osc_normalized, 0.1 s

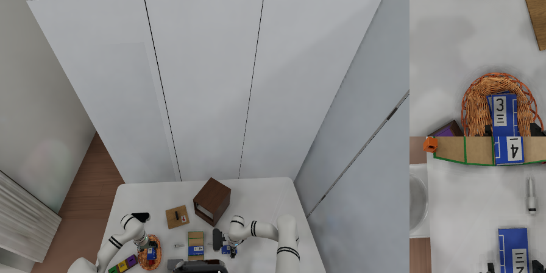R 282 -155 36, 0 1 -100, 100 -1 0, 55. L 294 280 90, 0 0 -100, 3 -100 0, 57. Camera -48 -35 1271, 69 -1 -72, -4 -100 -3

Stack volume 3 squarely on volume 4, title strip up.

[-0.012, -0.048, 0.145, 0.003, 0.004, 0.005, -0.86, 0.001, -0.004, -0.043, 0.000, 0.000, 0.000, -0.94]
